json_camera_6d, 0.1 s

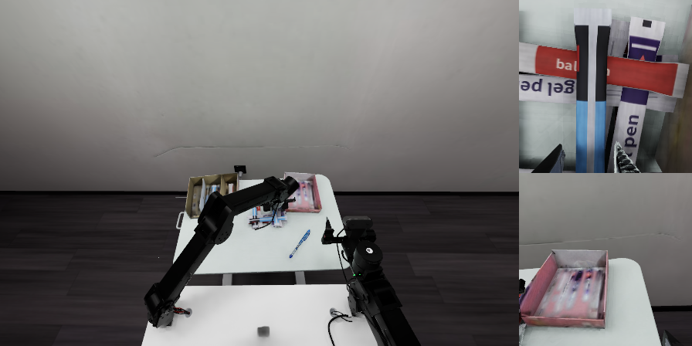R 283 169 729, -5 -60 79, 100 2 8, 88. L 64 152 941, -3 35 94, 99 -11 8, 32. Camera 863, -3 -64 -77
{"right": {"position": [0.283, 0.169, 0.729], "rotation": [0.064, -0.796, -0.602, 0.997, 0.018, 0.081], "gripper": 0.088}, "left": {"position": [0.064, 0.152, 0.941], "rotation": [-0.131, -0.930, 0.343, 0.991, -0.111, 0.077], "gripper": 0.032}}

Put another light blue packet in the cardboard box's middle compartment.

{"right": {"position": [0.283, 0.169, 0.729], "rotation": [0.064, -0.796, -0.602, 0.997, 0.018, 0.081], "gripper": 0.088}, "left": {"position": [0.065, 0.152, 0.941], "rotation": [-0.131, -0.930, 0.343, 0.991, -0.111, 0.078], "gripper": 0.008}}
